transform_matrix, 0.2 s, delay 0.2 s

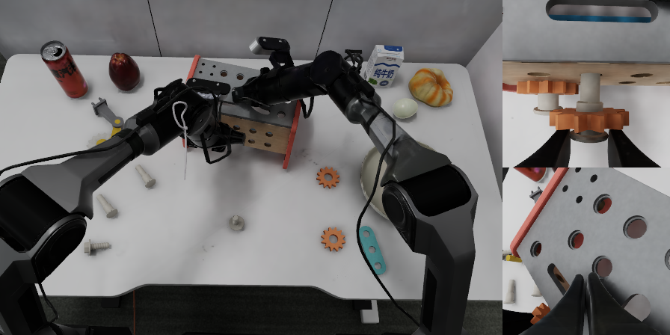R 465 15 169, 23 72 -66, 48 -67 -57, 0. L 381 62 126, 25 -12 -96, -18 -98 7, 24. Camera -2 -5 851, 41 -1 -91, 3 -100 3
right matrix: 0.845 0.484 0.229 0.465 0.188 -0.668 0.720 0.015 0.501 -0.565 -0.655 0.169; gripper: 0.000
left matrix: 0.950 -0.182 0.254 0.381 -0.156 -0.980 -0.120 0.062 0.271 0.074 -0.960 0.126; gripper: 0.024

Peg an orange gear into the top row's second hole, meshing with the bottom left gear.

right matrix: 0.853 0.474 0.217 0.464 0.196 -0.678 0.709 0.012 0.483 -0.562 -0.671 0.160
left matrix: 0.948 -0.170 0.268 0.395 -0.141 -0.982 -0.122 0.059 0.284 0.078 -0.956 0.125; gripper: 0.000
